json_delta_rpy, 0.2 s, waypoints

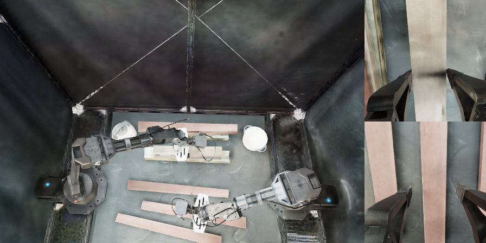R -92 -39 53, 3 27 -96, 99 -14 -1, 62. L 181 4 89, 0 -26 -97, -100 -1 0, 50. Camera -190 11 1251, 41 1 -91, 3 -100 0

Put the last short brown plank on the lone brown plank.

{"right": {"position": {"x": 3.3, "y": -3.8, "z": -18.9}, "rotation": {"roll": -0.6, "pitch": -0.2, "yaw": -0.2}, "grip": 1.00}, "left": {"position": {"x": -1.0, "y": 0.9, "z": -10.0}, "rotation": {"roll": 0.2, "pitch": 0.1, "yaw": 0.0}, "grip": 0.59}}
